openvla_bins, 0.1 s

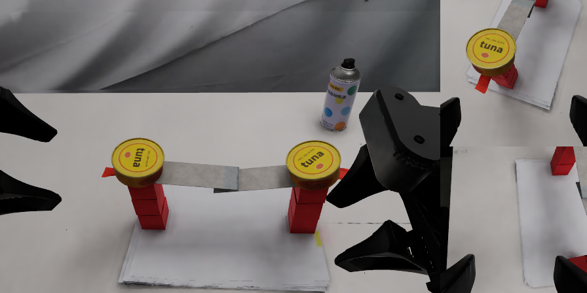R 122 77 316, -55 55 62, 13 -68 72, 64. L -198 18 366, 58 32 75, 35 73 -59, 93. Camera 488, -4 -73 -69

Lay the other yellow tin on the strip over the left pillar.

done
